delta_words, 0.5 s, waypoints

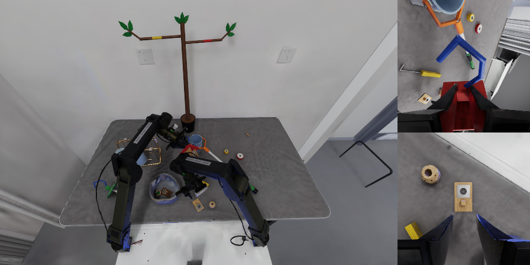R -20 815 315, 17 94 -28, -84 -1 -54, 33. L -56 672 525, 76 64 -11, 65 -73 19, 16. Camera 880, 0 73 68, 100 -1 0

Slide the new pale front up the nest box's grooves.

R right 5 up 1 near 2 tipnear 1 tipright 1 open 1 L right 0 close 16
